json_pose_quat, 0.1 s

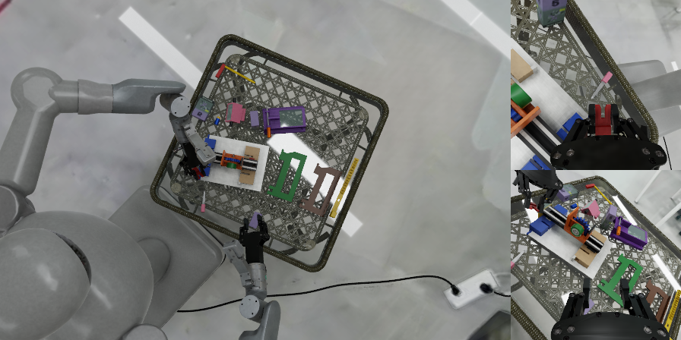R 393 -200 191, 60 66 -45, 80 -44 40, 37. L 378 24 116, -37 -64 -67, -93 21 31, 19. Camera 414 -191 1491, 7 7 -99, 71 -70 0
{"right": {"position": [0.393, -0.200, 0.191], "rotation": [0.096, -0.676, -0.519, -0.514], "gripper": 0.037}, "left": {"position": [0.378, 0.024, 0.116], "rotation": [0.387, 0.617, -0.674, 0.124], "gripper": 0.019}}

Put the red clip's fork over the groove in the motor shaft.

{"right": {"position": [0.390, -0.176, 0.187], "rotation": [0.043, -0.641, -0.537, -0.546], "gripper": 0.036}, "left": {"position": [0.394, 0.026, 0.125], "rotation": [0.429, 0.651, -0.611, 0.135], "gripper": 0.000}}
